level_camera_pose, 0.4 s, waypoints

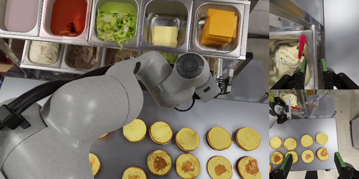R 382 532 130, 8 87 49, 99 -2 -12, 91. L 255 801 379, 34 90 28, -13 34 -93, 36. Camera 926, 0 92 40, 100 0 0
R595633282508587549599498488091 L564700345534590528487534407036

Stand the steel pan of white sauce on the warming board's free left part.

L564710347535590526487532406036
